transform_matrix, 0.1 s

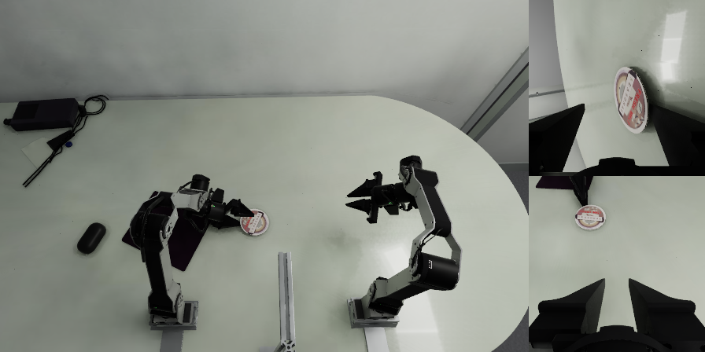R 289 -240 176, 23 68 -69, 95 -32 0, 29. L 290 85 46, -3 -86 -51, 0 51 -86, 81. Camera -150 47 1004, 54 -3 -84, -2 -100 2
right matrix: 0.219 0.948 0.232 0.289 0.659 -0.319 0.681 -0.240 0.720 0.003 -0.694 0.176; gripper: 0.029
left matrix: -1.000 0.004 -0.031 0.290 0.028 0.506 -0.862 0.085 0.012 -0.863 -0.506 0.046; gripper: 0.081

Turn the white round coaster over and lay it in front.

right matrix: 0.219 0.948 0.231 0.289 0.659 -0.318 0.682 -0.240 0.720 0.003 -0.694 0.176; gripper: 0.030
left matrix: -1.000 0.013 -0.013 0.295 0.018 0.503 -0.864 0.106 -0.005 -0.864 -0.503 0.072
